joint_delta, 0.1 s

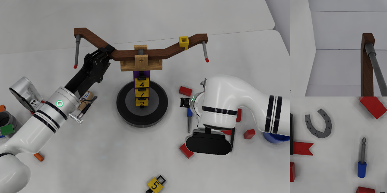R joints 50 88 -146 -88 34 68 -92, 424 -205 91, 45 -9 -89, 21 98 0, 32. L joints -29 -100 142 71 120 -29 102, 493 12 268, 76 -65 0, 0 0 100, 14. Camera 93 -28 799, 46 -5 -89, -11 -99 0

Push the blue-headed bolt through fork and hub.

R485541476572469444503501 L500500500500500500500486
